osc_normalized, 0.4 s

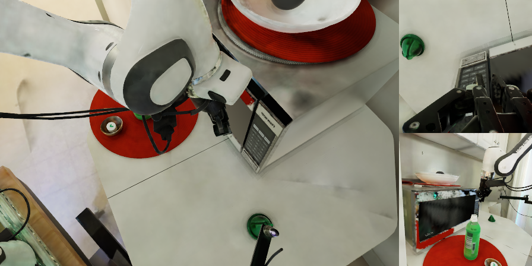R 558 -204 220, 15 -27 -95, 66 74 -11, 12. Camera 310 -344 737, 34 30 -89, 64 -77 -1

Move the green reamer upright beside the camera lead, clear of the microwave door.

[-0.293, -0.468, -0.460, -0.135, -0.135, -0.684, -0.53]
